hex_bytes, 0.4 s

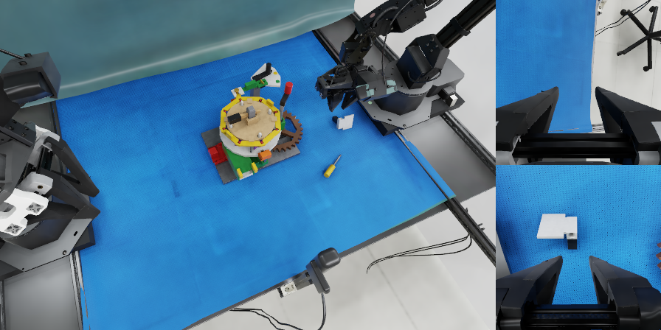R 257 586 484, 3 99 -15, -96 -2 -29, 28. L -198 348 127, 57 81 -13, 41 -42 -81, 37. Camera 646, 2 89 46, 100 -2 0

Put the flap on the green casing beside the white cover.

80580A8188008008008B5800800800800800800683
